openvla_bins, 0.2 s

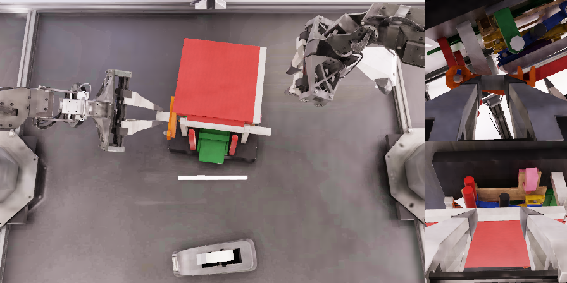R 146 -117 706, -37 22 90, -14 95 -29, 37. L -109 -51 748, 87 6 49, 12 -99 -9, 17. Camera 798, 1 -30 -96

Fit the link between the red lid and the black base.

128 129 130 128 130 128 154 128 127 130 109 126 129 15
